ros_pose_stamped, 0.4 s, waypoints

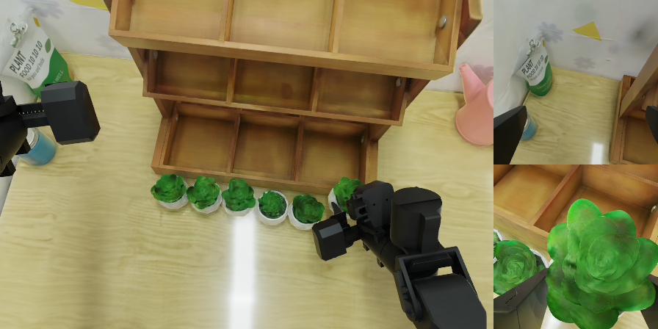R 289 -149 101, 65 27 -71, 38 -92 0, 52. L 339 295 349, 77 15 -62, 18 -98 0, 86. Camera 123 23 764, 32 1 -95, 4 -100 0
right_pose: {position: {x: 0.2889, y: -0.1489, z: 0.1007}, orientation: {x: -0.907, y: -0.181, z: -0.373, w: 0.073}}
right_gripper: {position: 0.0516}
left_pose: {position: {x: 0.3390, y: 0.2951, z: 0.3491}, orientation: {x: -0.896, y: -0.082, z: -0.435, w: 0.042}}
left_gripper: {position: 0.0860}

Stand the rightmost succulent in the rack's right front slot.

right_pose: {position: {x: 0.3393, y: -0.1333, z: 0.1130}, orientation: {x: -0.917, y: -0.012, z: -0.399, w: 0.001}}
right_gripper: {position: 0.0441}
left_pose: {position: {x: 0.3390, y: 0.2950, z: 0.3492}, orientation: {x: -0.896, y: -0.082, z: -0.435, w: 0.042}}
